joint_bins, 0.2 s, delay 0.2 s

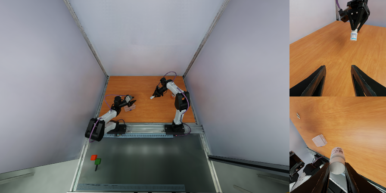R joints 16 111 89 -66 -41 27, 327 -98 142, -16 64 -75, -23 -76 -61, 23. L joints -14 63 17 28 40 15, 269 122 171, 54 -80 -25, -84 -55 -5, 41. Camera -162 6 967, 50 0 -86, 0 -100 0

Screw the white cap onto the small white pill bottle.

124 120 119 128 144 114 0 110 102 123 106 94 116 110
